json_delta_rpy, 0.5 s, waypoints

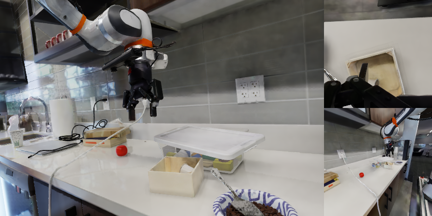R 421 -104 212, -24 -14 -96, 4 99 -15, 88. Camera 7 -501 274, 79 61 -6, 60 -79 -10

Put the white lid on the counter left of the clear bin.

{"arm": {"position": {"x": 18.9, "y": -12.6, "z": 4.5}, "rotation": {"roll": 0.4, "pitch": -3.2, "yaw": 14.3}, "grip": 0.94}}
